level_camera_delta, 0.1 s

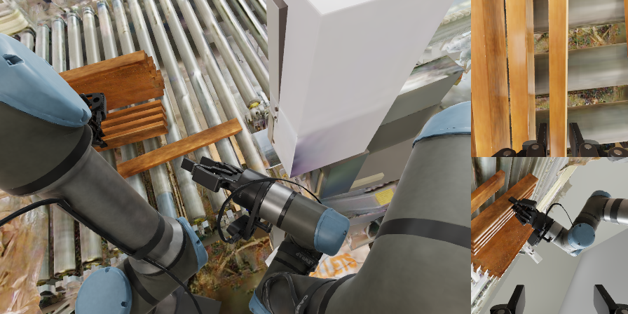R -151 501 281, -86 0 51, -29 -82 -50, 70. L -529 701 492, 0 100 0, 24 0 -97, 25. Camera 743, -11 86 49, 99 13 0

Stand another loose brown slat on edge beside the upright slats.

R500500500500500500501 L505452493500499500499
